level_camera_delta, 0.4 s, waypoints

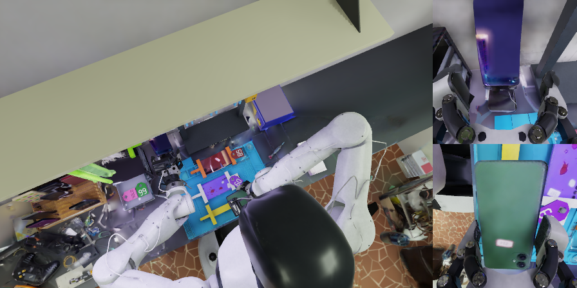R 128 1153 77, -26 95 -14, -50 -1 87, 86. L -223 1086 255, -33 20 92, 94 0 34, 100. Camera 1228, 0 96 27, 100 0 0

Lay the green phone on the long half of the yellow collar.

R445528467499509500481 L500500500500500500501
